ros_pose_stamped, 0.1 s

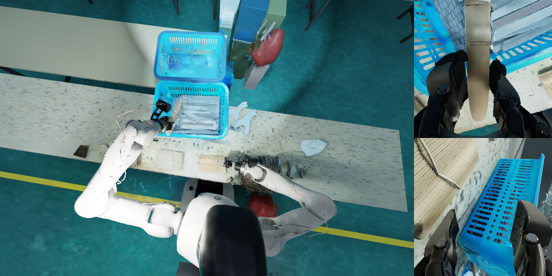R 312 -8 91, 11 93 -35, -5 36 93, 61. L 482 325 294, 46 -15 -87, -30 -96 1, 22. Camera 299 81 1013, 17 3 -98, 15 -99 0
right_pose: {position: {x: 0.3117, y: -0.0082, z: 0.0913}, orientation: {x: 0.013, y: 0.821, z: 0.567, w: 0.061}}
right_gripper: {position: 0.0613}
left_pose: {position: {x: 0.4820, y: 0.3251, z: 0.2935}, orientation: {x: 0.957, y: -0.143, z: 0.249, w: 0.043}}
left_gripper: {position: 0.0220}

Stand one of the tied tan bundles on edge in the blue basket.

right_pose: {position: {x: 0.3182, y: -0.0198, z: 0.0884}, orientation: {x: -0.012, y: 0.831, z: 0.555, w: 0.042}}
right_gripper: {position: 0.0604}
left_pose: {position: {x: 0.5069, y: 0.3489, z: 0.2881}, orientation: {x: 0.965, y: -0.089, z: 0.246, w: 0.026}}
left_gripper: {position: 0.0000}
